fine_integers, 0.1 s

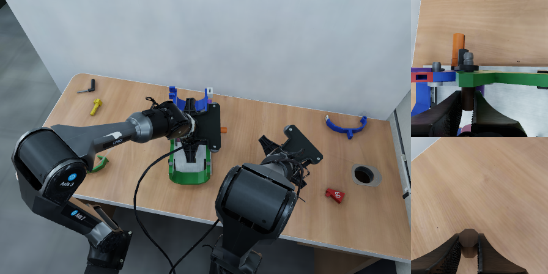R 307 -249 53, 60 -18 -78, -59 -76 -27, 18. L 308 -5 104, 49 -15 -86, -87 -20 -46, 14. Camera -178 -117 807, 56 11 -82, 20 -98 1
30676,-24919,5292,-27142,10616,-10137,1829,30763,-516,10360,-21642,18428,-7119,1354

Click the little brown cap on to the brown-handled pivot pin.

28904,-22424,5376,-26376,11602,-8467,0,30769,-522,10363,-21648,18433,-7115,0
